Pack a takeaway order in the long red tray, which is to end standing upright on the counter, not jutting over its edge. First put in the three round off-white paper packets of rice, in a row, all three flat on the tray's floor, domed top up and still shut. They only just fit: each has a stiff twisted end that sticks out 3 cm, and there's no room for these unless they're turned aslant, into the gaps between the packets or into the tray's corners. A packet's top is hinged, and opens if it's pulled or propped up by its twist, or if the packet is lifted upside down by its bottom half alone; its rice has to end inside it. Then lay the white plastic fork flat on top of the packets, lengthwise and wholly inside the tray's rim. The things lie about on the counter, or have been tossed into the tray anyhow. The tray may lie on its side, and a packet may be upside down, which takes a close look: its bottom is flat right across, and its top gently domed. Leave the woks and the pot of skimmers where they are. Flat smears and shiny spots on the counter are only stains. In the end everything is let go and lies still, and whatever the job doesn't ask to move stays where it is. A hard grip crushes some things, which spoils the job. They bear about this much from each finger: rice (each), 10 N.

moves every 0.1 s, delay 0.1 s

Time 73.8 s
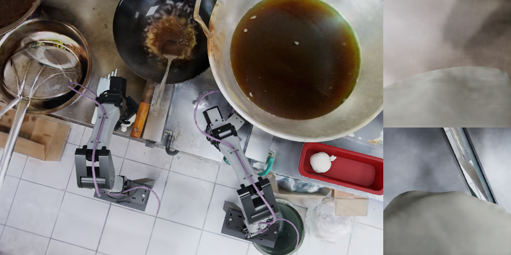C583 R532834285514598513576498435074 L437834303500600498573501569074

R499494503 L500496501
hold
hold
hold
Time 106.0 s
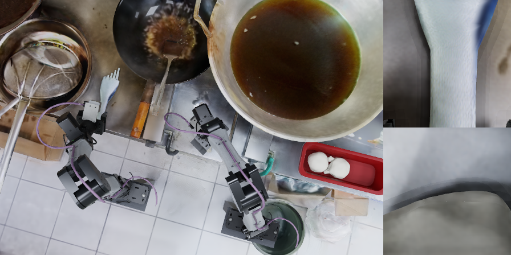C583 R517845283500600499570501571089 L408841310515574566597501476055

L501496503
hold
hold
hold
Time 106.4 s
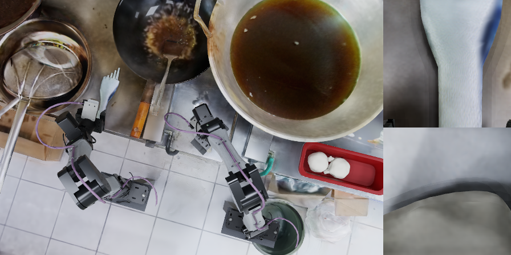C583 R517845283500600499570501571089 L408840312516571569597503476055

L500502498
L500502499
L501502499
L501502499
L500502498
L500502498
L501502498
L504507501496501499500
L507511502493501499500
L506512502493501499500
L503515501493500499500
L499515499495499500500
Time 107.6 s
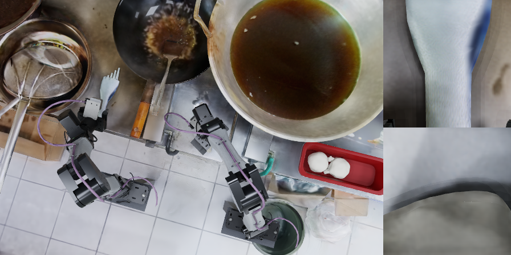C583 R517845283500600499570501571089 L410841313518572566596501473055

L498515499495498500500
L497514500497499501500
L497514501
L497515500
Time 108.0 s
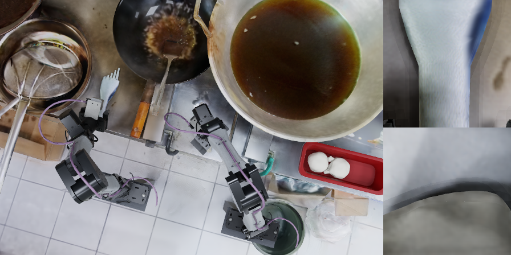C583 R517845283500600499570501571089 L410844313519574565596499474055

L498512499
L499510498
L499508497
L500509497497499501500
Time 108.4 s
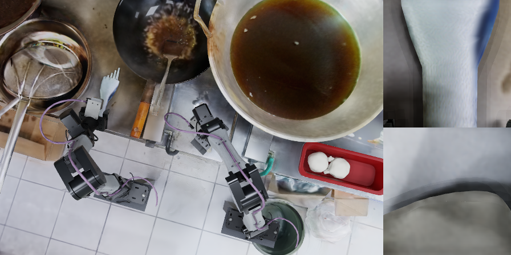C583 R517845283500600499570501571089 L410845314518573566596500474055

L500509496497499501500
L500509496496499501500
L500508496497499500500
L500505497
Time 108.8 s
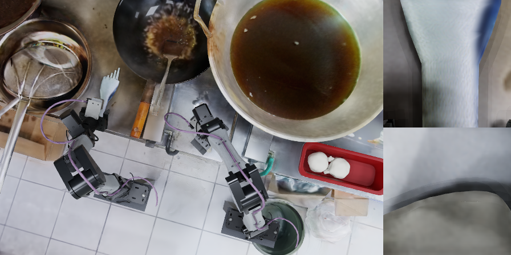C583 R517845283500600499570501571089 L410847313517574565597500474055

L500503498
L500503497
L501503497
L501503497
L501503497
L501503497
L501503497
L501503497
L501503498
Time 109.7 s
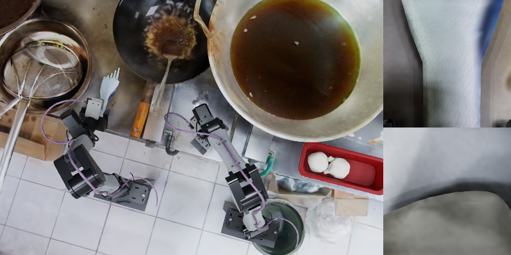C583 R517845283500600499570501571089 L410847313517574565597501474055

L501503498
L501504497
L502506497
L502506497
L503505497
L503505496497500499492
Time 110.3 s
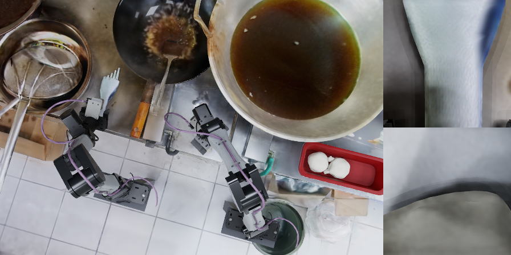C583 R517845283500600499570501571089 L410847314517573566597501474055

L503505495497500499492
L503505495497500500484
L503505496497501500484
L503504496497501500484
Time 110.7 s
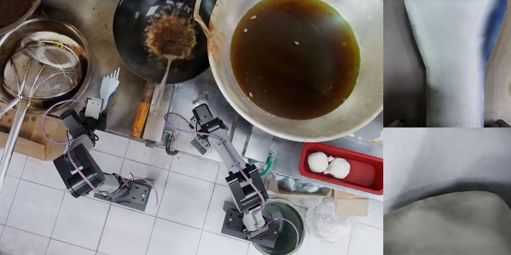C583 R517845283500600499570501571089 L410847314517573566597501475036

L502504495497500500484
L502504495497500500485
L502504495497500500489
L502504495497500500492
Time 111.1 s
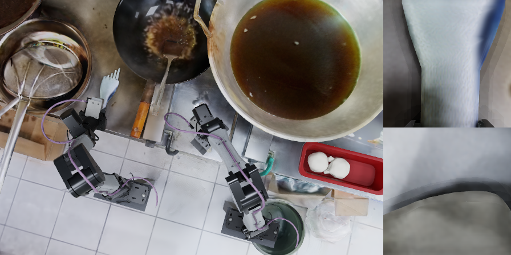C583 R517845283500600499570501571089 L410847314517573566597501475028

L502504495497500500492
L502504495
L502504495
L502504495
L502504495
L502504495
L502504495
L502504495
L502504495
L502504495
L502504495
L502504495
L502504495
L502504495
R500500500500500500495 L502504495
R500500500500500500495 L502504495
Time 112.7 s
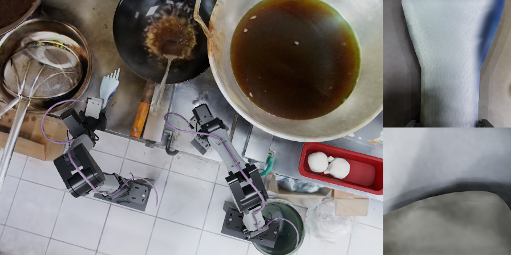C583 R517845283500600499570501571087 L410847314517573566597501475028

R500500500500500500495 L502504495
R500500500500500500495 L502504495
R500500500500500500495 L502504495
R500500500500500500495 L502504495
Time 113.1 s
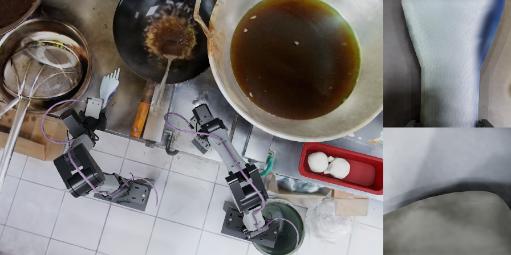C583 R517845283500600499570501571080 L410847314517573566597501475028

R500500500500500500495 L502504495
R500500500500500500495 L502504495
R500500500500500500495 L502504495
R500500500500500500495 L502504495
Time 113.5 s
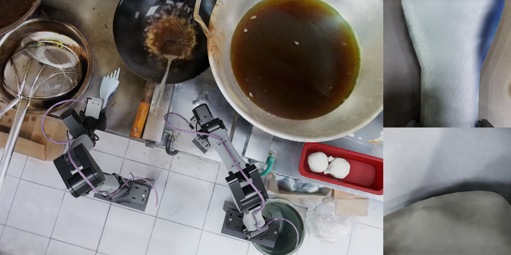C583 R517845283500600499570501571074 L410847314517573566597501475028

R500500500501500500495 L502504495
R500500500500500500495 L502504495
R500500500500500500509 L502504495
L502504495
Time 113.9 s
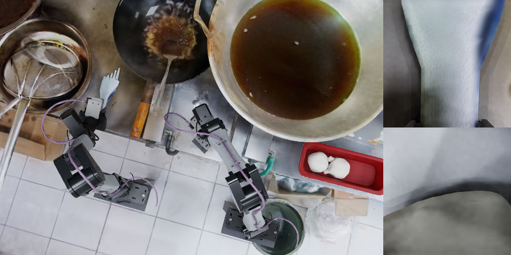C583 R517845283500600499570501571074 L410847314517573566597501475028

L502504495
L502504495
L502504495
L502504495
L502504495
L502504495
L502504495
L502504495
L502504495
L502504495
L502504495
R500492500 L503496496
R500483500 L504489496
R500475500 L507480493
R500469501 L507471492
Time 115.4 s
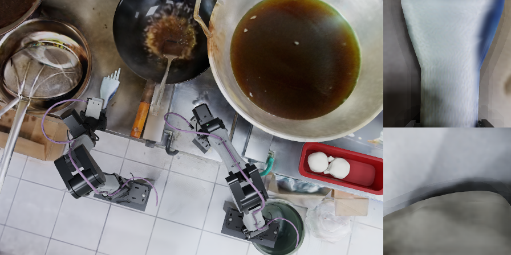C583 R518843283500600498570501571074 L411846313517575564597500475027

R500465501 L508463492
R500461500 L508457494504501501490
R500466500 L505463501507501501490
R500474500 L502472507507501501490
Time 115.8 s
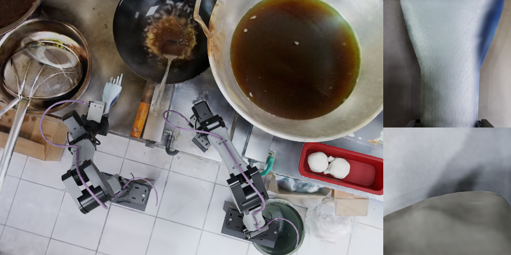C583 R517837284501600497570502571074 L414839307517579559597498476027

R501482498 L500481510507501501490
R500486498 L498481513508502501490
R500486500 L496479516510502502490
R500486501503500501500 L495479517511502502490
